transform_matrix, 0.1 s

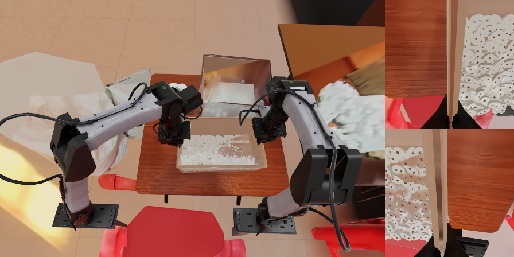R 245 -285 134, -11 11 -99, 3 -99 -12, 2. L 221 -3 133, -10 -12 -99, 4 -99 12, 3. Camera -102 -46 836, 48 -1 -88, 3 -100 2
right matrix: 0.994 0.035 -0.106 0.245 0.047 -0.993 0.113 -0.285 -0.101 -0.117 -0.988 0.134; gripper: 0.002
left matrix: 0.994 0.040 -0.097 0.221 0.028 -0.992 -0.123 -0.003 -0.101 0.120 -0.988 0.133; gripper: 0.003

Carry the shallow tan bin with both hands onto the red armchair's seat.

right matrix: 0.994 0.035 -0.108 0.232 0.046 -0.993 0.104 -0.268 -0.104 -0.108 -0.989 0.134; gripper: 0.000
left matrix: 0.995 0.042 -0.093 0.209 0.028 -0.990 -0.140 0.013 -0.098 0.137 -0.986 0.133; gripper: 0.000
